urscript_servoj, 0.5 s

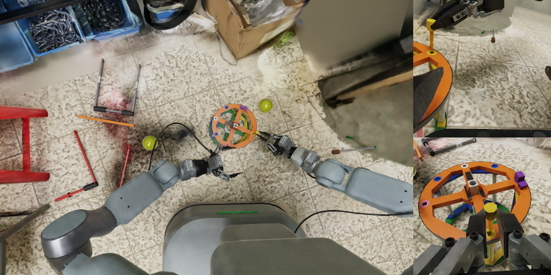R joints -28 28 -68 102 45 17 7, 351 -93 192, 52 69 -50, 80 -60 0, 12. L joints 47 -38 48 -87 -45 -28 30, 244 -11 200, 15 -97 -20, -95 -20 25, 100. Camera 293 200 1105, 5 -9 -100, -1 -100 9
servoj([-0.4898, 0.4800, -1.1928, 1.7747, 0.7900, 0.2933, 0.1179]) # right
rq_move(224) # right
servoj([0.8178, -0.6711, 0.8441, -1.5262, -0.7791, -0.4873, 0.5241]) # left
rq_move(2) # left

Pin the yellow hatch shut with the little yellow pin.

servoj([-0.4954, 0.4907, -1.1947, 1.7527, 0.7923, 0.3067, 0.1098]) # right
rq_move(255) # right
rq_move(3) # left
